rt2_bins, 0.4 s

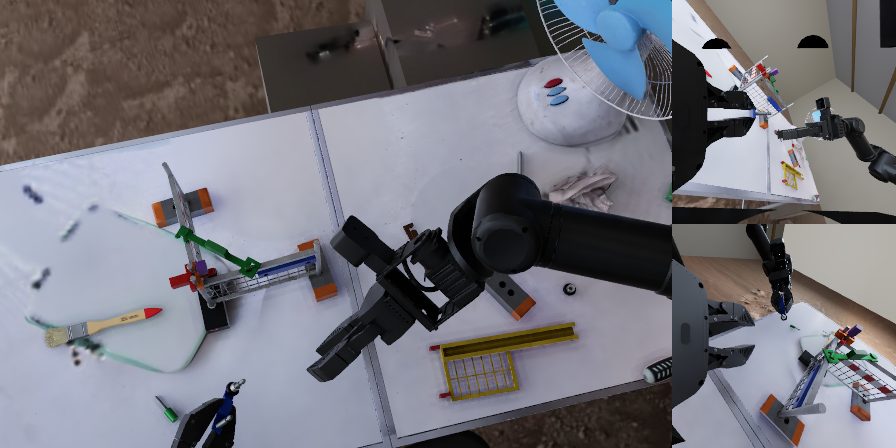R 296 -11 115, -16 70 -70, 59 -50 -64, 39. L 280 143 116, 67 -72 -17, -70 -54 -47, 14. Camera 150 21 1112, 32 -11 -94, -33 -94 0

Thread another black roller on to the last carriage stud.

0 128 89 122 109 125 127 160 135 164 136 133 112 136 255
